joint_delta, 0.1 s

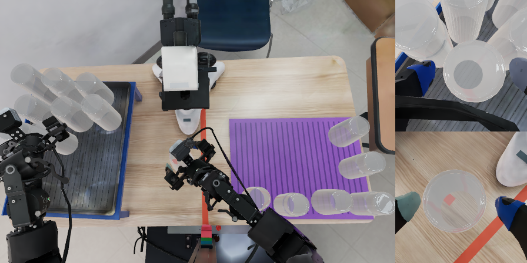R joints 16 9 -50 86 17 -4 -31, 292 76 108, 51 52 -69, 71 -70 0, 86. L joints -8 -49 -15 93 -41 24 61, 333 430 249, 59 39 -71, 55 -84 0, 78. Camera 141 -13 868, 29 4 -96, 0 -100 -5

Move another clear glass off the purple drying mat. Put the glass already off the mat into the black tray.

R491546502555521523458501 L573507464573491514540501
